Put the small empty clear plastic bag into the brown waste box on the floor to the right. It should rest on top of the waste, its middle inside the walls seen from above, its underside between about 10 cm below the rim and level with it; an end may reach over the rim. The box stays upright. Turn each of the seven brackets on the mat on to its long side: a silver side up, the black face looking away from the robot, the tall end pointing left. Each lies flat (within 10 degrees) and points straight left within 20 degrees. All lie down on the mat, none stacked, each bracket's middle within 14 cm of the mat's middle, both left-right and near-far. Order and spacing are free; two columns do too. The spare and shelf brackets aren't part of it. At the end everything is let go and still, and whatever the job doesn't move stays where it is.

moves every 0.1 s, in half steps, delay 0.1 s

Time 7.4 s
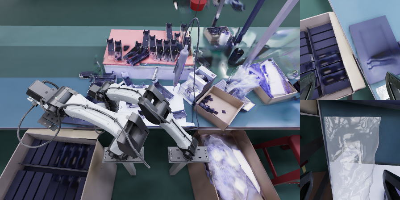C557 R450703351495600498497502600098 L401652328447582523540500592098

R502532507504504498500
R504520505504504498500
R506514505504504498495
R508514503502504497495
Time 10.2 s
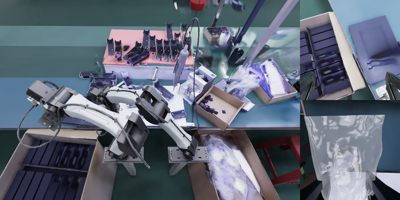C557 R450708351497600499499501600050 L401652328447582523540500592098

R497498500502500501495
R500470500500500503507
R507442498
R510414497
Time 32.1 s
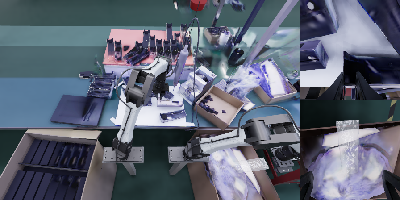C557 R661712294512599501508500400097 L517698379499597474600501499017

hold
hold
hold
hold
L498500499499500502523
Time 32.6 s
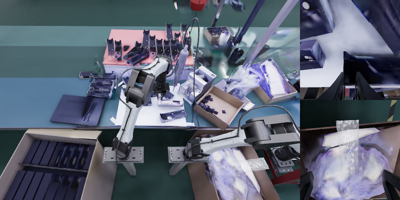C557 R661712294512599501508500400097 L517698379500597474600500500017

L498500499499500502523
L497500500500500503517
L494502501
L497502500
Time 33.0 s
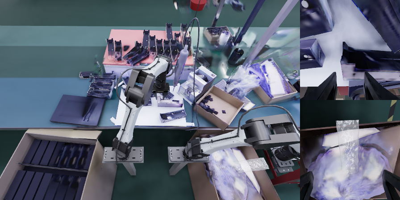C557 R661712294512599501508500400097 L518698379501596474600499500039

L496502502
L484490495499502504500
L471476488
L455462474502502501500
L442452461506502499500
L437446443510500497500
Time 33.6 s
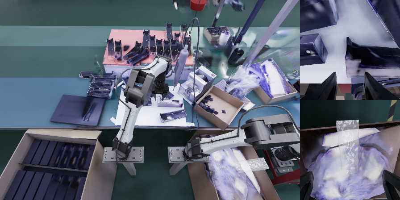C557 R661712294512599501508500400097 L513697374499595470600501501039

L447446441515500496500
L464462451515500496500
L478476459524496498500
L486488462533490500500
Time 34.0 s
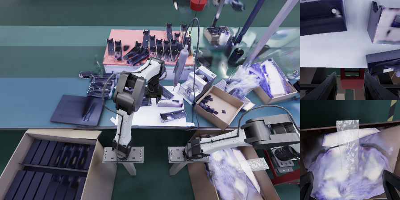C557 R661712294512599501508500400097 L506690364500596473600501503039

L495488456543482502500
L510482460553476502500
L524482468560472503500
L530486470562468504500
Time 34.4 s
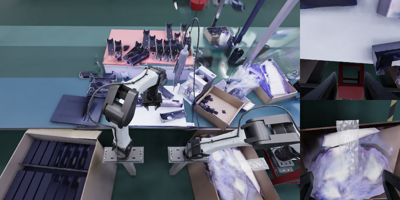C557 R661712294512599501508500400097 L506688351498600494599502511039

L535490476561466505500
L538492483562464507500
L542492494564466505500
L541490498564470505500
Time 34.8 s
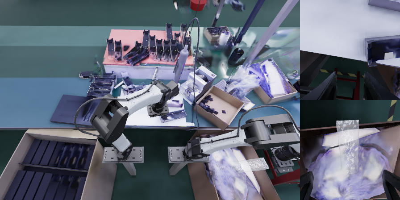C557 R661712294512599501508500400097 L513688344493599515598504519039

L527488510552474501500
L522488517550480500500
L518490519548486503500
L519492514545492506500
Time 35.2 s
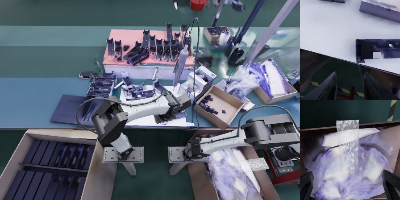C557 R661712294512599501508500400097 L518687342489593534597501526039

L520494513550494507500
L516492519552494507500
L509490522545494503500
L504494518542496504500
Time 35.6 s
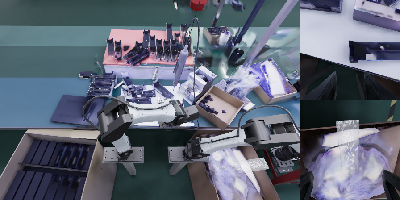C557 R661712294512599501508500400097 L522687341485585551597501525039

L502496514538498506500
L503500510538502509500
L505502506534502508500
L500498510528500503500
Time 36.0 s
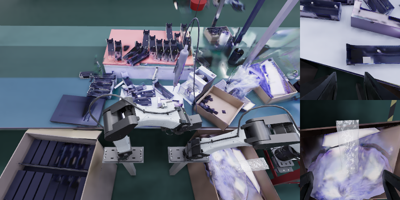C557 R661712294512599501508500400097 L523688341482577562597502525039

L498494513522500501500
L495492514516500499500
L496494512513500500500
L497496510512502501500
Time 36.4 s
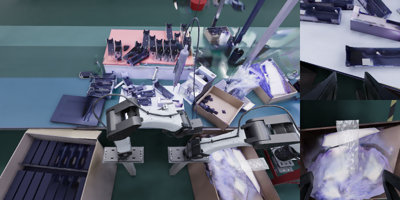C557 R661712294512599501508500400097 L523688341482574565597501526039

L496496509510502500500
L497496508510502500500
L499496504506502499500
L502494504
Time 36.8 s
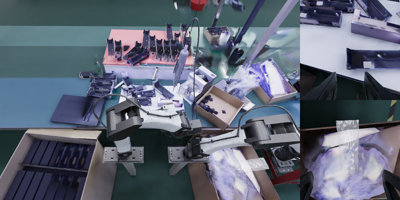C557 R661712294512599501508500400097 L522688342481571568597501525039

L502494501
L500496500
hold
hold
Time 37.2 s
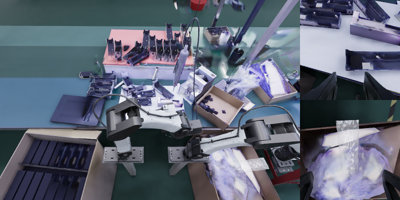C557 R661712294512599501508500400097 L523687342482570569597501525039

hold
hold
hold
hold
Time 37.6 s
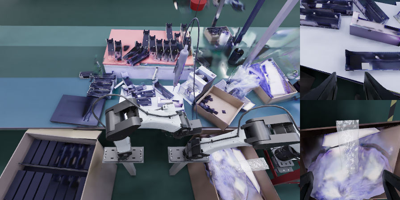C557 R661712294512599501508500400097 L523687342482570569597500525039

hold
L511524516501502496500
L520546533502506491500
L510568537502504494500
L500578537500500497500
L496572525499498502500
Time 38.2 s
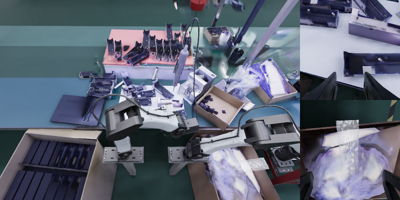C557 R661712294512599501508500400097 L521695346484571569597499524039

L496560515499498504500
L501538508
L502526504
L502516504499500502467
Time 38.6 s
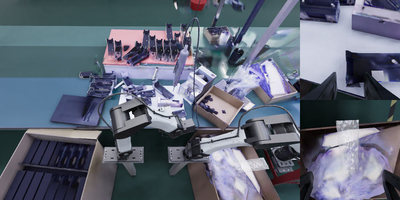C557 R661712294512599501508500400097 L520701347482571569597500524039

L499514504499500502467
L499512504498498503484
L498512503498498503491
L496512502498498503490
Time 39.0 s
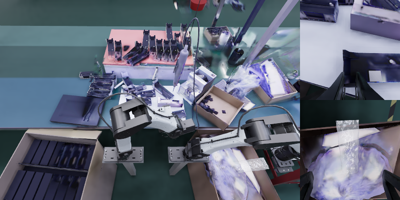C557 R661712294512599501508500400097 L521701348483570569597499524017

L496512502498498503490
L494500498489502504490
L492488494481506506490
L489474492465510504490
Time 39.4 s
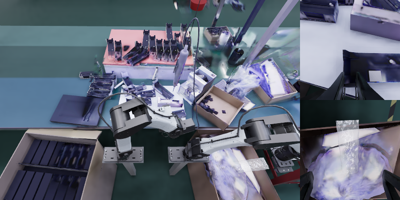C557 R661712294512599501508500400097 L521701348483571568597500525017

L485458484453514503490
L476446485445518497490
L477438488443520490490
L476440495442518484490
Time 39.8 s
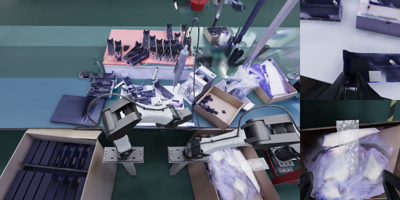C557 R661712294512599501508500400097 L515696349484585550598506521017

L481444496442520481490
L482454491442524481490
L482460487442526481490
L485464486444524481490
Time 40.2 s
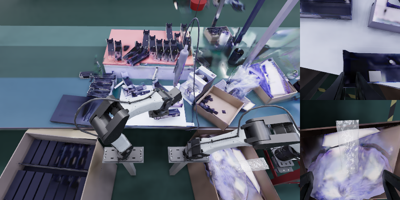C557 R661712294512599501508500400097 L508690351489596524598507517017

L487466490446522479490
L489478492444520481490
L489486492444520481490
L493490490443518483490
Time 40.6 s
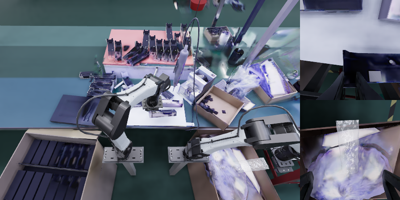C557 R661712294512599501508500400097 L502688354494600498599506511017

L496492489446518482490
L501496488445516484490
L504502485445514484490
L508508486448510486490
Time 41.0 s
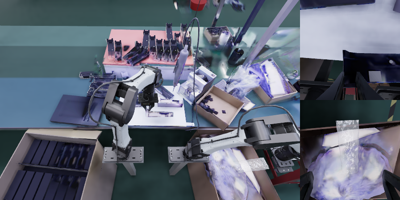C557 R661712294512599501508500400097 L498691356496596472600505504017

L512512484455508487490
L515508484462506487490
L516496482474502488490
L516492485483500490490
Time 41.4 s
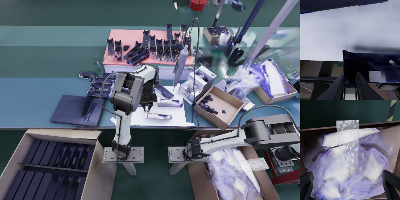C557 R661712294512599501508500400097 L498697356496590456600504498017

L515490486487498490490
L515494486488496493490
L514498488488496493490
L516500489489494494490
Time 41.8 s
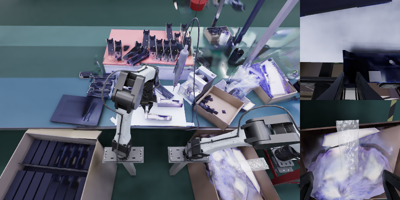C557 R661712294512599501508500400097 L498698356496589454600503498017

L514502491491494496490
L513500492491496496490
L512498494494496495490
L512496494494496498490
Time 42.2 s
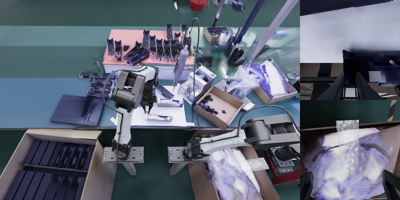C557 R661712294512599501508500400098 L498699355498588452600501498017

L512496494496496499490
L512496494496496499490
L511496496496496499490
L508496496496496499490
L508494496
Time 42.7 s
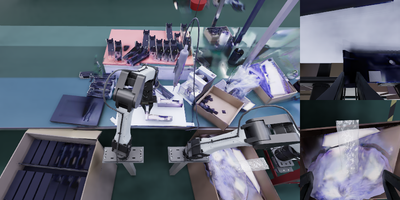C557 R661712294512599501508500400098 L499699355498587451600501499017

L505494496
L505494496
L505496496
L502496497
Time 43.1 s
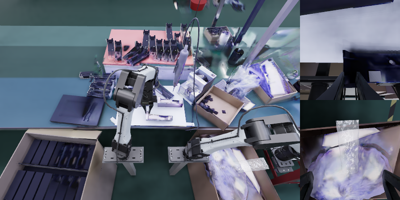C557 R661712294512599501508500400098 L499699355499587451600501500017

L502496497
L502496497
L501496496
L501496496
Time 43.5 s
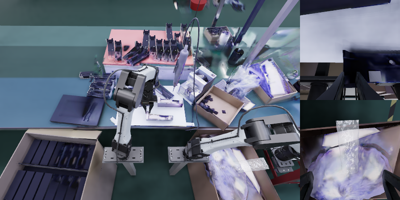C557 R661712294512599501508500400098 L499699355499587451600501500017

L500498497
hold
hold
hold
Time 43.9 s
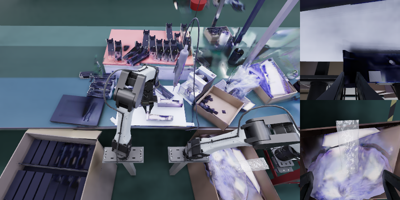C557 R661712294512599501508500400098 L499698355499586450600501501017

hold
L500500500501500498523
L500500500501500498523
L500500500501500498517
L498502503
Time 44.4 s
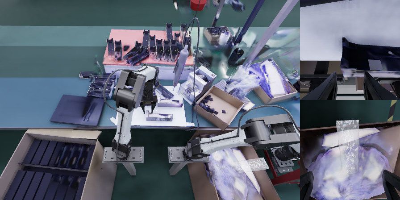C557 R661712294512599501508500400098 L500698354500586449600500501039

L498502503
L498502503
L497502510512500501500
L496502519520498503500
L495496526535496504500
L493488532548494503500
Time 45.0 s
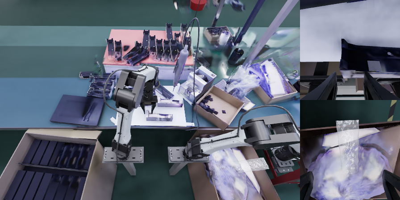C557 R661712294512599501508500400098 L500698355501588452600500501039

L488480536556494505500
L484478541562494504500
L475478544564494505500
L467478545564494505500
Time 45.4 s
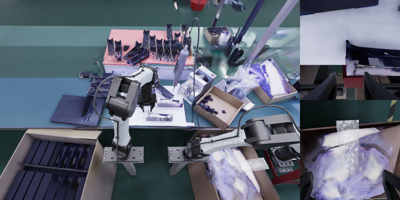C557 R661712294512599501508500400098 L498694357501597476600499502039

L459478549565494506500
L449478552566494505500
L439478555568494506500
L431476559568494506500
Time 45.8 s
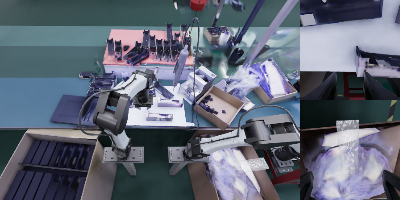C557 R661712294512599501508500400098 L491691358501600502600499504039

L429476559570496507500
L433478557567496507500
L446480552555498506500
L456480552551498505500
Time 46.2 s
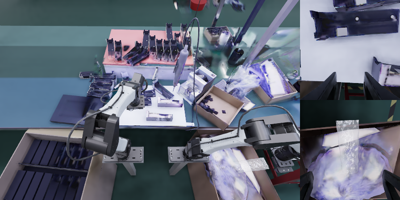C557 R661712294512599501508500400098 L480689360499596527600499507039

L462480551548498506500
L462484544545496506500
L466480542541496506500
L473478542536496505500
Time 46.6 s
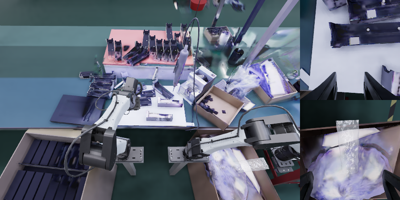C557 R661712294512599501508500400098 L475689361498592540600499508039

L476480539536496505500
L476484535538496506500
L474484531542494507500
L474482531544492505500
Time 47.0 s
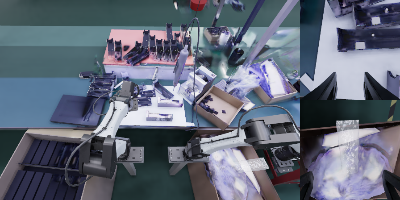C557 R661712294512599501508500400098 L472690362497587548600499508039

L478476533541492506500
L482474537534494505500
L487472538526494505500
L488476536522494504500
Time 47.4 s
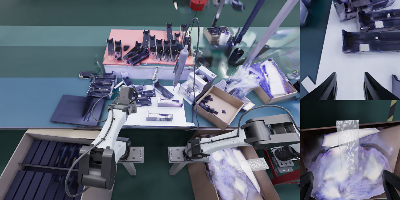C557 R661712294512599501508500400098 L471690362495583556600499509039

L489478532519494504500
L490480530518496503500
L491482526516496502500
L494484521512498501500
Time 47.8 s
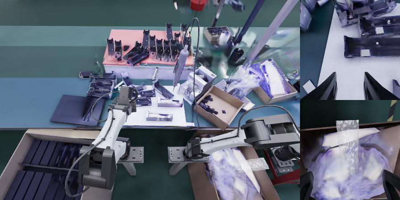C557 R661712294512599501508500400098 L470689364493580560599500511039

L499488514510498500500
L500492510507500500500
L502496504
hold
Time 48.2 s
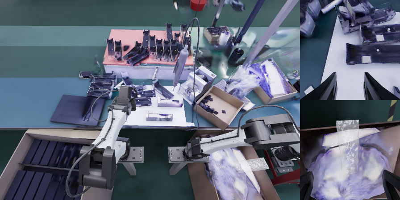C557 R661712294512599501508500400098 L469688366492577563599500512039

hold
hold
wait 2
L502508527506502499500
L504516558514504498500
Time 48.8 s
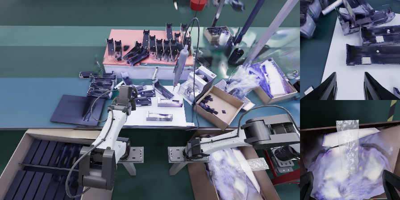C557 R661712294512599501508500400098 L469687367492577564599500512039

L506516562514504498500
L503536552510504497500
L500550540505502496500
L499544532502502497500
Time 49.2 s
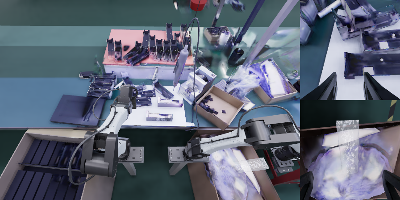C557 R661712294512599501508500400098 L468696373491576564599501512039

L502544517498502496500
L504536508500502497500
L505528504498502496500
L504526498
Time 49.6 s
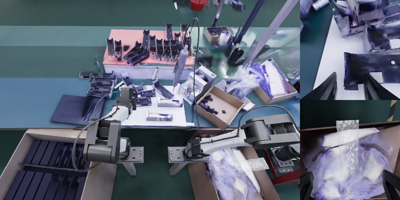C557 R661712294512599501508500400098 L468702374491577563599502512039

L504516498497502498468
L504516495494502498468
L502516494494502498484
L502514494493502500490
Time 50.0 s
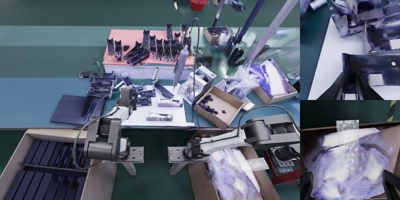C557 R661712294512599501508500400098 L469702375492576564599501512017

L502514494491502498490
L502516494491502498490
L502506477480504497490
L500498460467504498490
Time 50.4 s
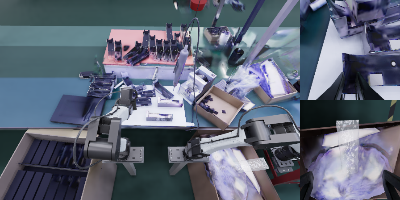C557 R661712294512599501508500400098 L469702375492577564599501511017

L498474446454506498490
L497454438446508495490
L492434434445510494490
L488420436447510491490
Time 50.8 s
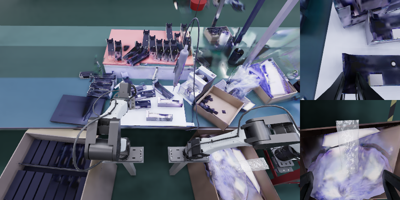C557 R661712294512599501508500400098 L467697369493589545599503510017

L485424434447510491490
L484436428444510491490
L485458424442510491490
L486466422442510491490
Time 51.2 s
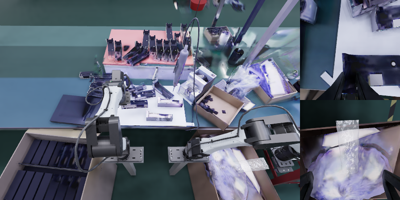C557 R661712294512599501508500400098 L462685363495597524600503508017

L487476428443508490490
L488480436444508491490
L491492446446506492490
L494500451446506492490
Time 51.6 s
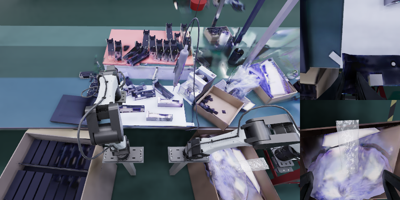C557 R661712294512599501508500400098 L458684357498600498600502504017

L496512459445504494490
L495518466445504497490
L498524476450504497490
L501522478457502498490
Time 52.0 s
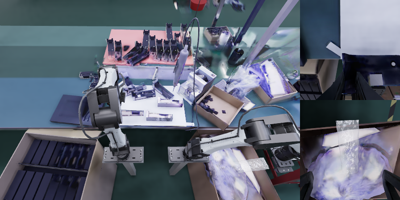C557 R661712294512599501508500400098 L457691355500596473600501502017

L504516481464502498490
L506508482468502499490
L506496482476502499490
L507492480478502499490
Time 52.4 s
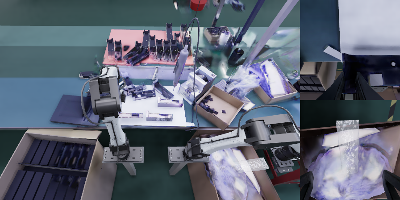C557 R661712294512599501508500400098 L456696356500592462600501501017

L508490479478500499490
L508494479478500499490
L508496479477500498490
L508496479477500498490
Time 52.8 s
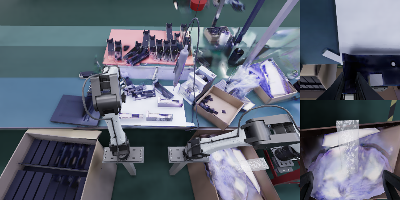C557 R661712294512599501508500400098 L457699356500591458600500501017

L507492480478500499490
L507486480483500500490
L508482479484500501490
L508482479486500499490
